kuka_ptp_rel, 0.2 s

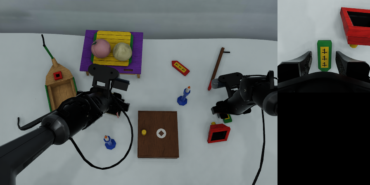R joints 1 130 -80 -1 43 -9, 406 -264 18, 0 0 -100, -27 96 1, 47. L joints -28 114 -64 25 19 -38, 404 118 115, 47 -11 -88, 21 98 0, 37. Camera 163 18 791, 36 2 -93, 6 -100 0

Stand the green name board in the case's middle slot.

R: PTP_REL {A1 0.01, A2 0.22, A3 -0.15, A4 -0.01, A5 -0.08, A6 0.01}
R: GRIP(46.5)
L: GRIP(37.6)
